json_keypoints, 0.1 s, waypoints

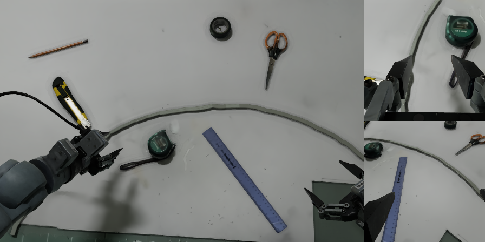R 254 -295 173, 74 40 -54, 48 -88 0, 101. L 405 158 114, 41 -52 -75, -83 -55 -8, 48. Camera 113 34 1198, 28 -4 -96, -14 -99 0
{"right": {"points": [165.8, -343.2, 238.3, 225.4, -242.0, 173.1, 283.0, -348.0, 172.9]}, "left": {"points": [355.7, 220.2, 203.5, 376.7, 139.3, 111.0, 433.6, 176.5, 116.4]}}

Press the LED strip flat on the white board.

{"right": {"points": [165.9, -343.0, 238.5, 225.5, -241.6, 173.4, 283.2, -348.0, 173.1]}, "left": {"points": [293.8, 257.9, 214.8, 321.1, 166.0, 129.2, 389.7, 226.8, 135.1]}}
